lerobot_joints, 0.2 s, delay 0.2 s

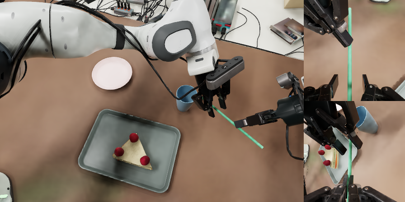R joints 18 9 1 -126 56 122 -57, 451 -197 199, -22 66 -71, 54 -53 -66, 4. L joints -19 64 -47 -59 3 119 82, 487 -127 176, -36 -52 -77, -82 58 -1, 48. Camera 159 -18 754, 44 16 -88, 34 -94 0
{"right_j1.pos": 18.5, "right_j2.pos": 8.8, "right_j3.pos": 1.3, "right_j4.pos": -126.5, "right_j5.pos": 56.2, "right_j6.pos": 122.2, "right_j7.pos": -57.1, "right_grip.pos": 5, "left_j1.pos": -18.8, "left_j2.pos": 63.6, "left_j3.pos": -47.1, "left_j4.pos": -59.4, "left_j5.pos": 3.2, "left_j6.pos": 119.1, "left_j7.pos": 82.3, "left_grip.pos": 55}

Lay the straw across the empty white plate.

{"right_j1.pos": 18.5, "right_j2.pos": 8.8, "right_j3.pos": 1.3, "right_j4.pos": -126.5, "right_j5.pos": 56.2, "right_j6.pos": 122.2, "right_j7.pos": -57.1, "right_grip.pos": 0, "left_j1.pos": -19.1, "left_j2.pos": 63.3, "left_j3.pos": -47.0, "left_j4.pos": -58.8, "left_j5.pos": 3.6, "left_j6.pos": 118.2, "left_j7.pos": 81.2, "left_grip.pos": 55}
